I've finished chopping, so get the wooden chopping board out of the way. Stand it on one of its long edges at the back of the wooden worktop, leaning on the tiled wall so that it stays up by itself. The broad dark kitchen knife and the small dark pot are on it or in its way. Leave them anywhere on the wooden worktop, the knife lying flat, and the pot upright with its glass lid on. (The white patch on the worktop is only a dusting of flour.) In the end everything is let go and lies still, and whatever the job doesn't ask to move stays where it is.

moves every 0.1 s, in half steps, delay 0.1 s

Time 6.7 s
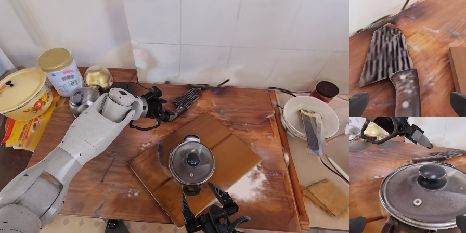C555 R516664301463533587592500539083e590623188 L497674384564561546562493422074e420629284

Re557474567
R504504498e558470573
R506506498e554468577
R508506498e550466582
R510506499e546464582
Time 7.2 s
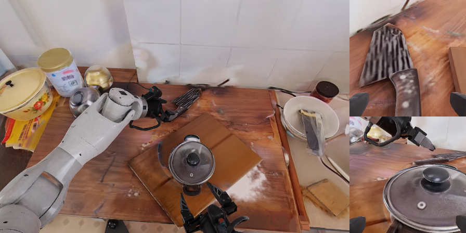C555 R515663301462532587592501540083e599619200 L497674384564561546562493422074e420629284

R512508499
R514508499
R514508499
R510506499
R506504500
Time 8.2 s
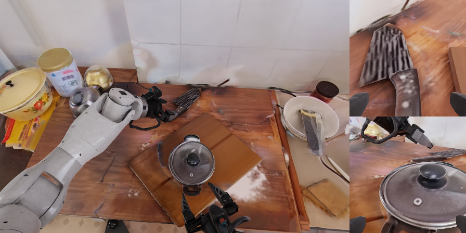C555 R516664301463534587592500539083e604616209 L497674384564561546562493422074e421629284

hold
R498508502494506498500 L504506502
R496516506490510497500 L506512506
R493522510486520497500 L517524515500500500495
R493528514482528495500 L521534525500498500495
R489530515478528495500 L523540525498498500494
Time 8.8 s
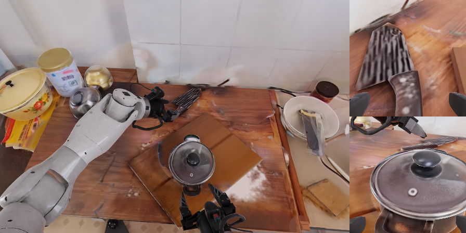C555 R516669302475543587596500528083e598624207 L500677387565561546562494422071e425628286

R489528517480528495500 L517540525
R491526520480524497495 L513532519
R491528522478520501495 L509526516
R497522528484516499494 L503524510
R501520528488512499500 L502522508
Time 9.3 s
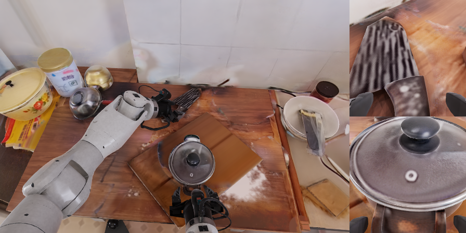C555 R514677306494560580600500507078e578644206 L505685391564561546563493422066e436626290

R503518524490510499500 L498520504
R503516522492508498500 L498514502
R501508514496504500460 L496510500500498500460
R504502508498502500460 L500504500500498500460
R502500504500500500460 L500502498500500500460
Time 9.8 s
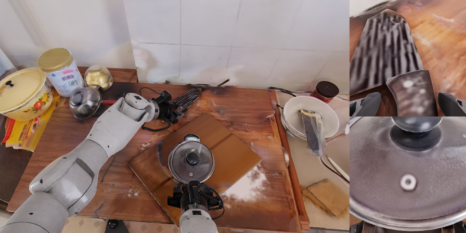C555 R514680311499566575600500501057e570649209 L506688392564561547563493423048e439625291

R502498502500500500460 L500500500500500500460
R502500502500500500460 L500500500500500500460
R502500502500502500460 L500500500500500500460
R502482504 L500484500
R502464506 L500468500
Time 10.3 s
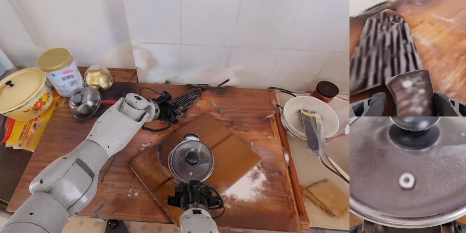C555 R514680311500566575600499501053e569650209 L506688392564562547563493423043e439625290

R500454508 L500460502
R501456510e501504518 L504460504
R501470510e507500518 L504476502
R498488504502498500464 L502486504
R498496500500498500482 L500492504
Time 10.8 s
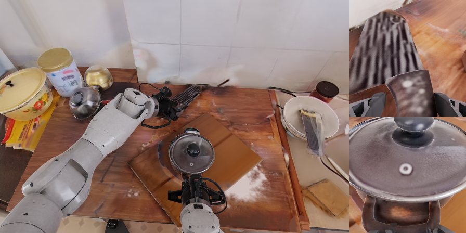C555 R515673312500566575600499500010e568651212 L506682391564562546563493423043e435626290

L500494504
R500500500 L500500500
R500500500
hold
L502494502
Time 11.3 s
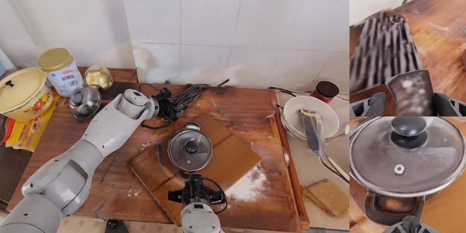C555 R515673312500566575600499501000e568651212 L506683391564562546563493423043e435626290

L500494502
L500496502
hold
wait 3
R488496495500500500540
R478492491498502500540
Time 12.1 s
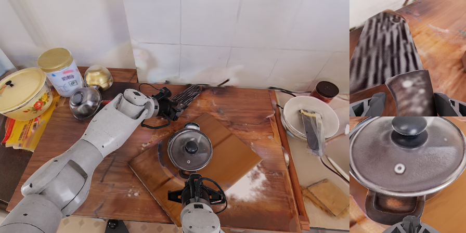C555 R515673312500566575600499501005e568651212 L505682391564561547563493423043e435626290

R471490489498500502540
R474490493500500502540
R486494495500500500538
R492498498500498500523
R498500500500498500508
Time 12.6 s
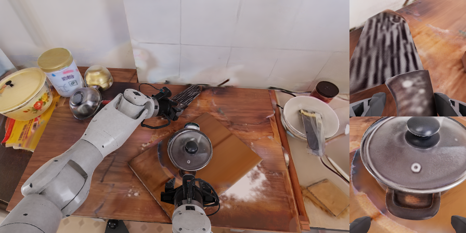C555 R510671310500567574600500500077e562653212 L505682391564561547563493423043e435626290

hold
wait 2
R501508516498504500500
R504516532496510500500
R508524548494516500495
R509530556492520500495
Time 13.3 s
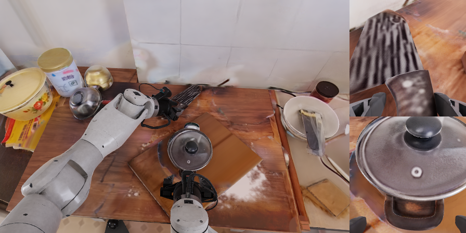C555 R510673314503568573600500496081e559654215 L506682391564561547563493423043e435626290

R508528546494514500495
R508524534496506500500
R507522524496504500500
R505518520496506500500
R503510512498504500460
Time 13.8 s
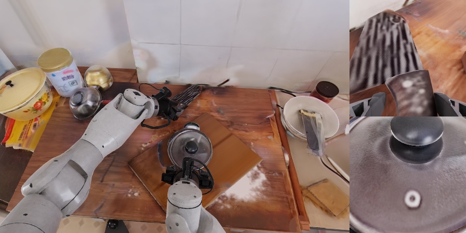C555 R512679323509572569599500487075e552656221 L506682391564561547563493423043e435626290

R502504504500502500460
R502502502500500500460
R502502500500500498460
R502502500500500498460
R502502500500500498460
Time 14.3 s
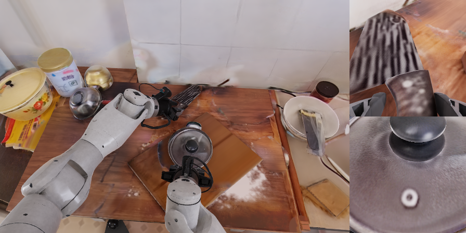C555 R512680324509572569599500487054e551657222 L506682391564561547563493423043e435626290

R502484500
R502466500
R500456502
R498452506
R500466506
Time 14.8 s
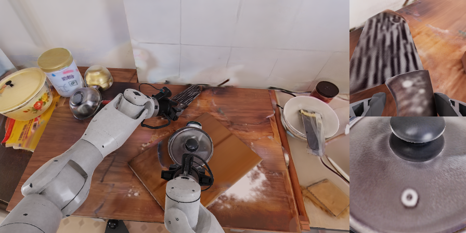C555 R512675324510573568599498487054e548657222 L506682391564561547563493423043e435626290

R500480506
R500490504
R500490504
R500490504
R500492502
R500494502
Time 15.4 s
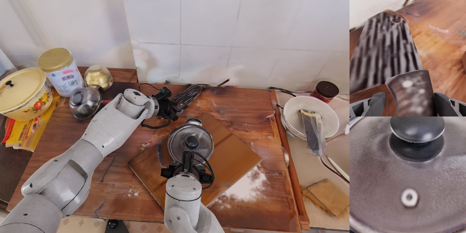C555 R512673324510572568599499487054e547657223 L506682391564561547563493423043e435626290

hold
hold
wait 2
R514500509 L490498491
R527502519500498500490 L477496481498498502490
R552502539500494500490 L446494459498494502490
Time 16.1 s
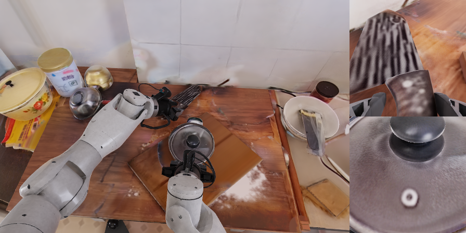C555 R513672325509572569599500487054e549657224 L504682390564561547563493423043e431627288

R571504552500492500490 L429486440500494500490
R589502562500494498490e595478547 L414484428502494500490
R587502562500494498490e607466551 L418478424502494500490
R589498566502492498490 L414482424502494500490
R587500564502492500490 L410486424502496500490
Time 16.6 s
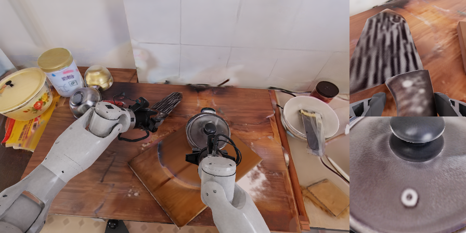C555 R530673339503572569600500495054e567652233 L483678375560562551569493428043e409634273

R591502563500494498490 L404492427500494500490
R591502563500494498490e592434541 L404494431500492500490e429490411
R589502564500494498490e592422541 L404496433500492500490e435484411
R593502563500494496490 L402498431500492500490
R587502562500492500490 L398498433500490502490
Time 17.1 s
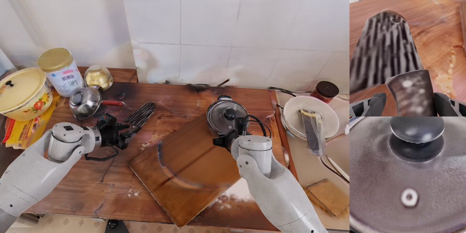C555 R551673354497572569600500504054e587638241 L458676358557561555574493433043e389630251

R591502563500494500490 L399500435500490502490
R591502563500494498490e538438538 L401502435500492502490
R589502564502494498490e530438541 L398506433498492502490
R591500561502492498490 L401506435498492502490
R585500558500492500490 L401508437498492502490e475422445
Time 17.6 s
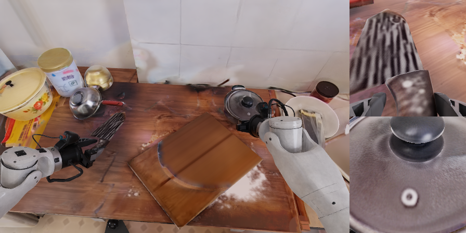C555 R571675369491572569599500513054e595625250 L432675342552560561579493439043e375612232

R573502548 L417514444498494502490e499480432
R562502543500500500490 L427518450498492502490
R542518532 L446530465
R535528524 L463544476
R521534511 L481546485
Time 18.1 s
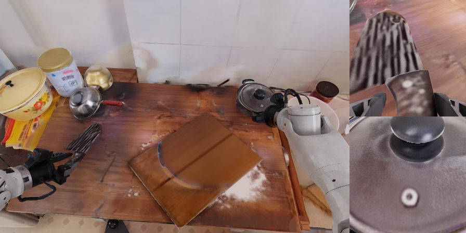C555 R585677380489573568599500517054e594619259 L414679331548561563582494444043e373605220

R510530503 L492542492
R504522502 L498528500
R504522500 L496524500
R504516498500500502525 L496514500500500500526
R504514494498500500525 L496506500498500500526
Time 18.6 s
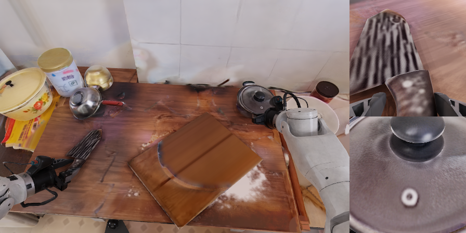C555 R586682381488572569599500517055e592620261 L412687330548561563582493444044e373606222

R506512494498500500521 L500502500498502500522
R506512494 L498506496498502502505
R506512494 L498508494
R506512494 L498508494
R504508494 L500504496
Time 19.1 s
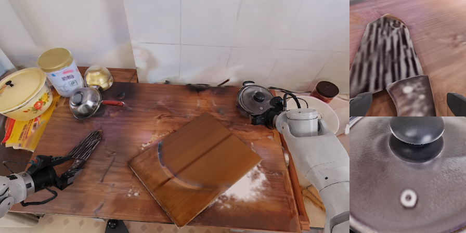C555 R586683381488572569598499517077e592621261 L412687330549561563582493443068e373606222

R502506496 L500504496
R502504496
R500504498
hold
hold
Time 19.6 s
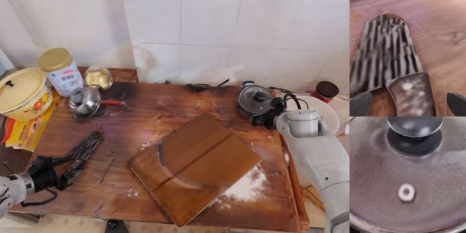C555 R587684381488572568599500517077e593620260 L412688330548561563582493443068e373606222

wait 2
R501488486 L500482500500500500505
R505474472 L500466502500500500505
R512450453 L520444497500500498512
R511434437 L535432488500500498510
R501432434 L569452480501490490506
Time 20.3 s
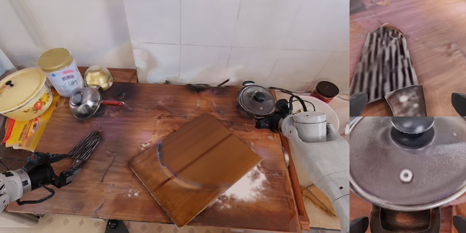C555 R588678373488573568599500517077e598618254 L414679329548562562582493443079e373606218

R487436437 L593480473503480482500
R452466464505480514500 L620496460501480478500
R430494494505464528500 L628492463501480478500
R420516506504462530500 L632490463501482478500
R411514515506462530500 L630490463501482480500e545570474
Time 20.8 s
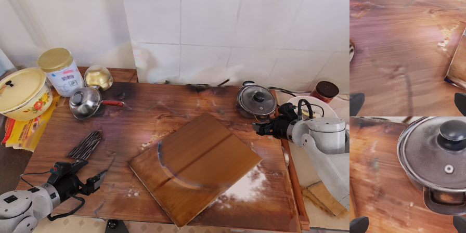C555 R577669364467568566593513534077e603614245 L439676322544555571589482459082e379614209

R403516515506462532500 L628488465503482480500e559582471
R407518517506462532500 L628488465503480478500
R423514516505468526500 L609490472501484480500
R435512515503474522500 L593492475501488484500
R459506512503482516500 L561494487501490490500
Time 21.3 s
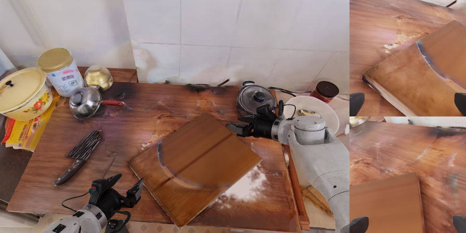C555 R553673366430550551570533563077e595620257 L468675313539547579591468474082e393631203

R474504509502490508500 L542494490500494492500
R494500508 L516494497
R498496504 L508496500
R502496504
R502496502
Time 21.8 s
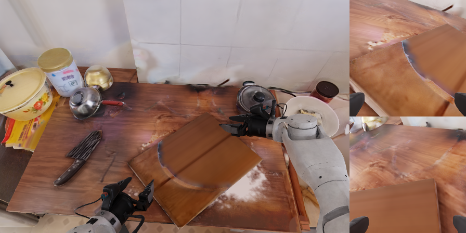C555 R548674367424546546564536568077e589622263 L475674311538546580591465477082e398636201

R500496502
R500496502
R500496502
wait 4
R496512506 L498510502
R491524510 L498518502
R479542515 L496534504
R475552519 L496546508
R473548511 L497548510
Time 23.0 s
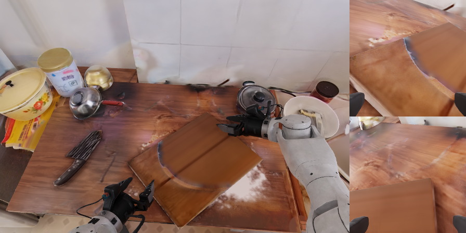C555 R545680370424546547564535568077e586623266 L475678312538545581590464477082e399637202

R476538505 L501540510
R476522493 L511524511
R473512481 L517512515
R471506473 L521504517
R469504474 L521502517
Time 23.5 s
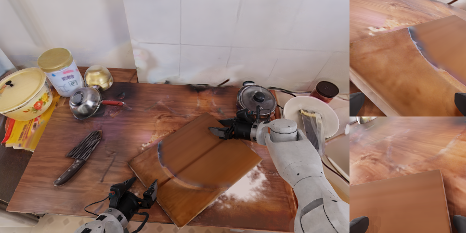C555 R539685370425546547564535568078e582626267 L477685316538545581590464477082e402641205

R469502476 L517502511
R465502474498496504500 L516500509
R463502474498496506500 L511498517
R463500472496498506500 L505498526
R462498468496502506500 L498494542
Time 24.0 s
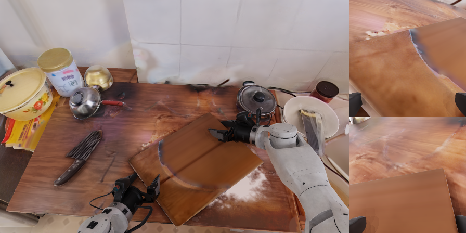C555 R540685369429547552569533564082e586627262 L478685320536546581591466478083e405644208

R500500500500500500514 L500500500500500500500
R500500500500500500500 L500500500500500500500
R502498504 L506500496
R498502494 L500500494
R498504496 L502500494
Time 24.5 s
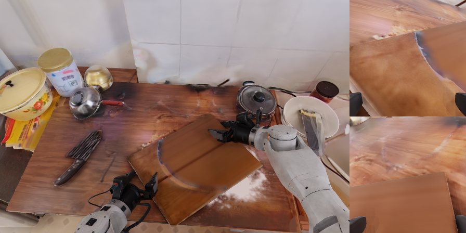C555 R540685368431547554571533562082e587628260 L476685321535546582592467480083e405644208

R498504496
R498504496
R498504496
R498504496
R498504496
R502508496498494504500
R508510496498488508500
R500508496498492504500 L504496498500504496500
R488504493 L508492496500508494500
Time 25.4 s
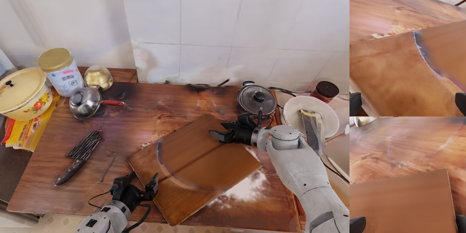C555 R540686367426545550566536565082e586628261 L476685321535546581592466479083e405644208

R479498489 L510490499500506494500
R473496485 L514488503
R475496483500500502500 L509488516
R477496483498502504500 L504486530
R473494477498506504500 L496486544
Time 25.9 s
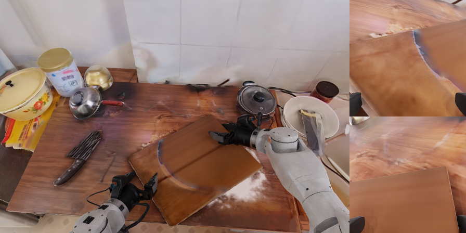C555 R541686366430547554570535562084e588628258 L476685322537547580591465478083e404644209

R471492475500508504500 L495484552
R466490470500506506500 L497484556
R462488470500506506500 L503482556
R458484470500508506500 L509480556504504494500
R454480470500506508500 L513478555504508494500
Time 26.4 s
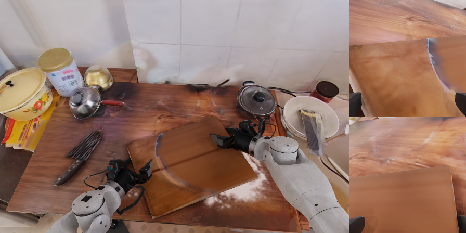C555 R542686363439548563579533551084e592629249 L470685335536548580592466479083e405647218

R450474470500506508500 L519474553504512494500
R446468471500506508500 L525472551502514492500e512512545
R444464471503504510500 L527468549502518492500e509508550
R445458475507502512500 L532466546503520490500
R443456481509502512500 L536464544506522492500
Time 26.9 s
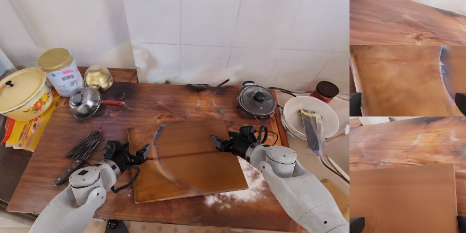C555 R543684359449549571586532539084e596629241 L467682349540548578591468473083e406648229

R443456483508500510500 L538464542508520492500
R445460485508498510500 L543470528508518492500
R447466487506496510500 L547476514506516492500
R447474489505492510500 L548482498502514492500
R447476491503490510500 L548484490502512492500
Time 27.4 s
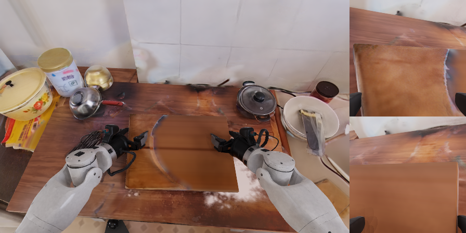C555 R543679358455545577589530534084e597629237 L466678360545545577589470466083e405647239

R449478491503490510500 L549488483501512490500
R449478491503490510500 L549488483501512490500
R449478491503490510500 L549486483499512490500
R449478491503490510500 L549486483499512490500
R449478491503490510500 L549486483499510490500
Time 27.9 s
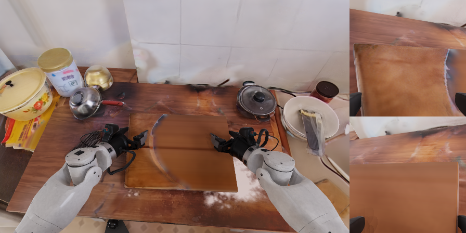C555 R543679358455545577589531534084e597629237 L466678361545544577589470465083e404647239

R449478491503490510500 L549486483501510490500
R449478491503490510500 L549486483501510490500
R452490492501490510500 L547500486497512490500
R456504494499490510500 L543512488495512490500
R458520496497488510500 L540526490494512490500
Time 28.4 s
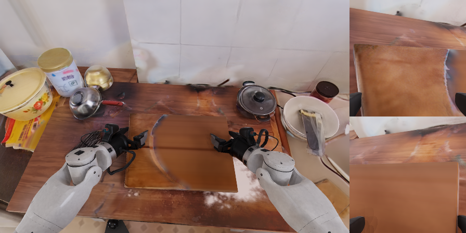C555 R543680358455546577589531534084e596629237 L466679361546545577589470465083e404647239

R464528498497490510500 L536534492494510490500
R484518497498492508500 L516522491495510490500
R504506496500492508500 L494508492498508492500
R510500494500494506500 L489506489498506494500
R516500493 L490512491
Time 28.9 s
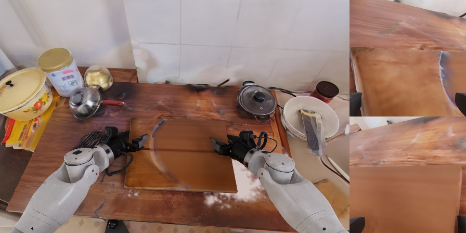C555 R543686357449545573586536537083e595631239 L465685360552546572585465462083e403646241

R504500498 L502508496
R488500503 L518502499
R470500504 L534498498
R462500502 L540496500
R456498498 L548496496
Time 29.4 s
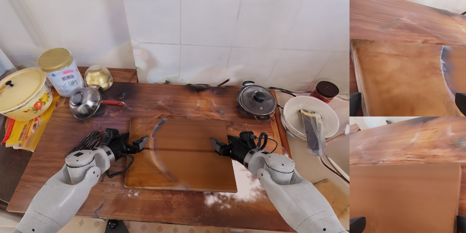C555 R543686357451546574586535536083e595631238 L465686360550546573586466463083e404647240

R450498493498494504500 L554494489500506494500
R450486493500492504500 L551482487502508494500
R452474492502492506500 L551470487502508492500e516510499
R452456496506492508500 L552452493506510492500e514508499
R452438502508492508500 L550434499509510490500
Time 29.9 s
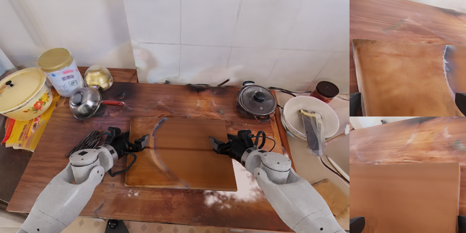C555 R543686358454547575588532534084e594631239 L466686361546548575588469465083e406648241

R452440502508492508500 L550438497507510490500
R452448500506492510500 L550448495505508490500
R452464496505490510500 L550464491503510490500
R452472494505490510500 L550472489503510490500
R452476494504490508500 L549476487503510490500
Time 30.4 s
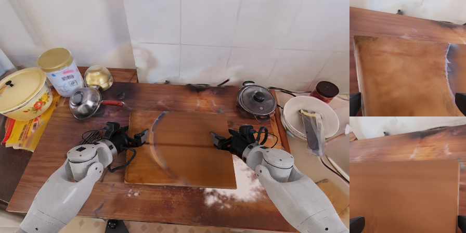C555 R543680360455546577589531534084e596630239 L466679363546546576589470465083e406648241

R452476492504490508500 L549478485503510490500
R452478492505490510500 L549478485501510490500
R452478492503490510500 L549478487501510490500
R452480492503490510500 L549478487501510488500
R452480492502490508500 L549478487503510488500
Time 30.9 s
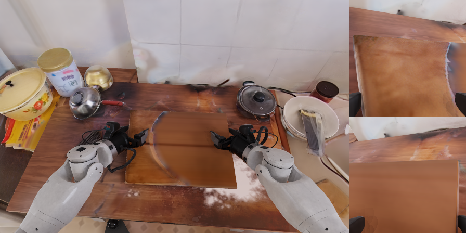C555 R543679360455545577589531534084e596630239 L466679363545546576589470465083e406648241

R452480492502490508500 L549478487503510488500
R452480492503490510500 L549480487501510490500
R452480492503490510500 L549480487501512490500
R452480492503490510500 L549480487501512490500
R452480492503490510500 L549480487501510490500
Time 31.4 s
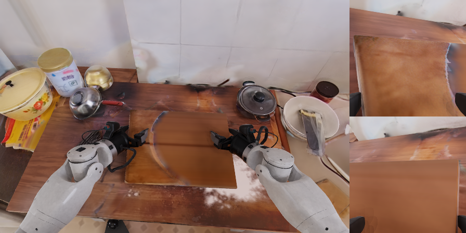C555 R543679360455545577589531534084e596630239 L466679363546545577589470465083e406648241

R452480492503490510500 L549480485501510490500
R451480490503490510500 L549480485501510490500
R452466498506490508500 L550464493505510490500
R452450506508492508500 L550450501507510490500
R453428518512492507500 L553428513512510491500
R453418524514492509500 L553418517514508491500
R453416528514494507500 L553418521514508491500
R451418528514494507500 L553422521514510491500
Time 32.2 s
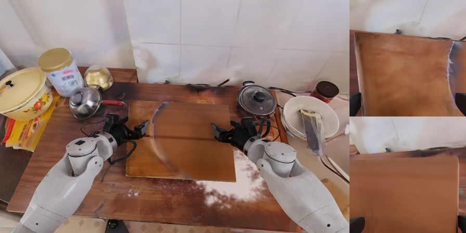C555 R543670365457541580590528534084e596629241 L467669368545541580589473464083e407648245

R450418533516494507500 L551424525514510491500
R450420533514494507500 L551430525512508491500
R450424537514494507500 L552434529510508494500
R452426538514494507500 L556436529510510494500
R454432542512494505500 L558442531510510494500
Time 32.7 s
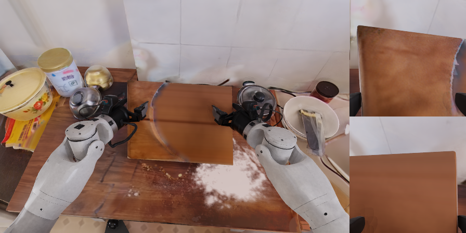C555 R543656375460534585591524533084e594629246 L467654379542533584590477464083e410647253

R456434544512494505500 L558448533510510494500
R454438546512494505500 L558452537510510494500
R452446546510494505500 L558452539510510494500e536494544
R452450548510496505500 L558454541508510494500e538492546
R451452553510496503500 L558456543508510492500
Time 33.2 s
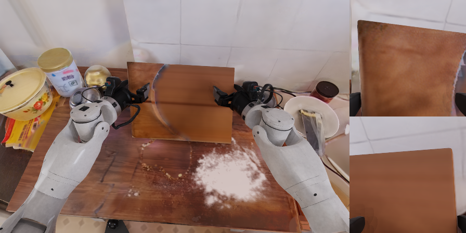C555 R544645388465527589593520530084e589629256 L468645392540527588591481464083e415644264

R449456555510494503500 L556460545508510494500
R453458554508494504500 L560466545508510496500
R451462557508494504500 L560468547508510496500
R449464559508494504500 L559470549506510496500
R449466559506494504500 L559474551504508496500
